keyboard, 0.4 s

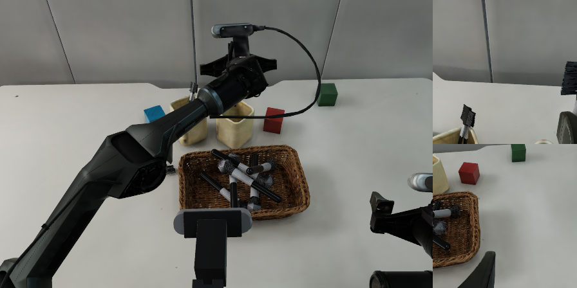R 310 546 356, 2 51 86, 100 5 -5, 101. L 42 578 760, -7 51 86, 100 -1 9, 4. Camera 834, 0 75 66, 100 0 0

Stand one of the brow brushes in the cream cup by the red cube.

L> d1 f48 w1 x4
